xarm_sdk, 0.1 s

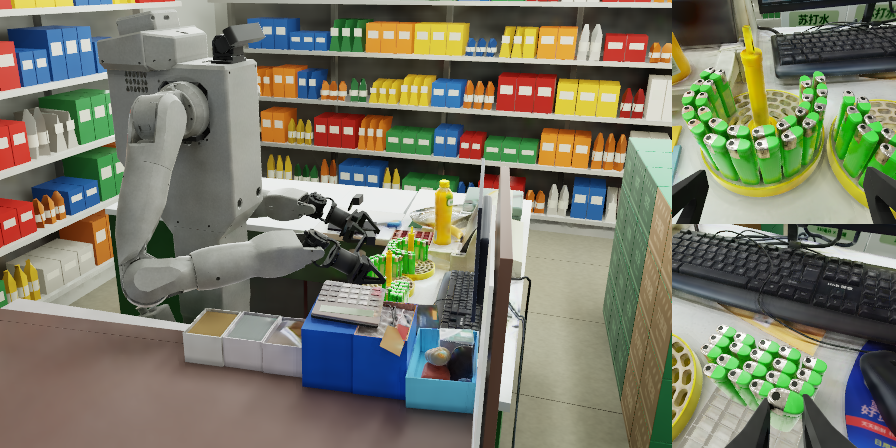R 564 -77 120, 78 37 -50, 42 -91 0, 18. L 445 238 119, 93 -1 -36, -2 -100 -2, 89. Camera 1004 -1660 877, -32 88 -34, 94 34 0
right.set_servo_cartesian([563.7, -77.1, 120.0, -179.6, -60.0, 24.5])
right.set_gripper_position(172)
left.set_servo_cartesian([445.2, 238.0, 119.2, -177.4, -68.6, -3.3])
left.set_gripper_position(840)

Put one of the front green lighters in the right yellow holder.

right.set_servo_cartesian([545.2, -69.3, 119.1, -181.2, -62.0, 29.7])
right.set_gripper_position(54)
